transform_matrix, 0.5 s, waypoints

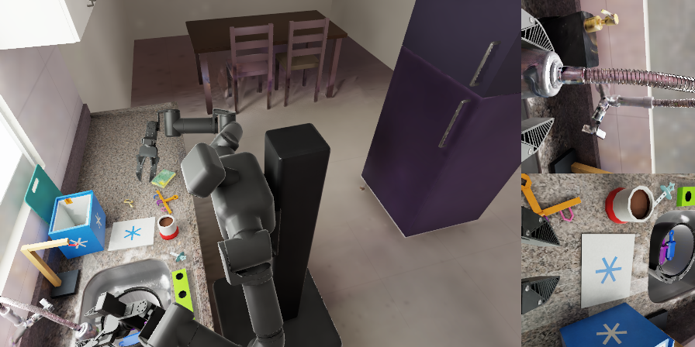R 344 -438 158, 30 57 -77, 95 -17 25, 37. L 514 209 185, 91 -20 -37, -22 -98 0, 75. Camera 96 690 1164, -19 -70 -69, -96 26 0
right matrix: -0.012 0.953 0.302 0.344 0.806 -0.170 0.567 -0.438 0.592 0.250 -0.766 0.158; gripper: 0.037
left matrix: 0.363 -0.218 0.906 0.514 -0.086 -0.976 -0.201 0.209 0.928 -0.005 -0.373 0.185; gripper: 0.075

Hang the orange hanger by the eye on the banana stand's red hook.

right matrix: -0.079 0.975 0.208 0.336 0.838 -0.048 0.544 -0.457 0.540 0.218 -0.813 0.137; gripper: 0.036
left matrix: 0.350 -0.314 0.883 0.504 -0.121 -0.949 -0.290 0.182 0.929 -0.005 -0.370 0.185; gripper: 0.073
